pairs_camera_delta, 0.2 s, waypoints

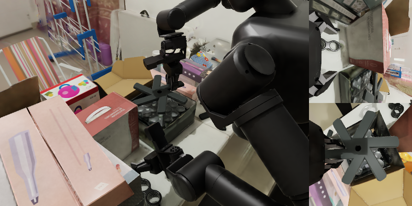R 78 -80 1104, 1 74 67, -41 -61 68, 36. L -39 191 868, -54 9 84, 74 -42 52, 107. Camera 830, 0 -77 -64

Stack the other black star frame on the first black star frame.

R: position x=+0 y=-2 z=+0 rotation rx=-0.3 ry=-0.5 rz=+0.4 grip=-36
